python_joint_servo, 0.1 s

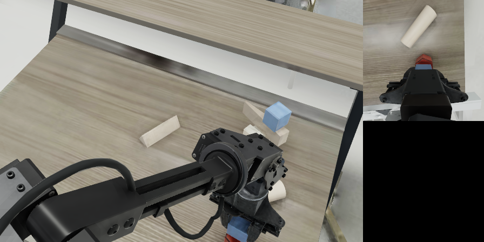R joints -20 0 31 0 58 -14, 245 -89 77, 0 -1 -100, -10 -99 1, 29. Camera -15 -132 603, 56 29 -78, 46 -89 0
arm.servo_j([-0.347, 0.003, 0.546, -0.007, 1.014, -0.239])
arm.gripper.move(0.029)

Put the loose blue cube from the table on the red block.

arm.servo_j([-0.351, 0.028, 0.554, -0.011, 0.988, -0.244])
arm.gripper.move(0.000)
